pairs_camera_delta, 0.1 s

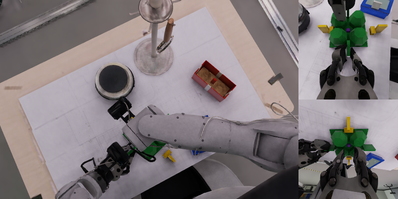R -12 101 949, -2 13 99, 73 -68 11, 28. L -63 179 985, 62 -48 63, 69 71 -13, 9. Camera 1024, 0 -18 -98

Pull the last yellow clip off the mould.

R: position x=-23 y=-23 z=+5 rotation rx=-0.4 ry=+0.2 rz=+0.0 grip=+1 | L: position x=+0 y=+0 z=+0 grip=-9
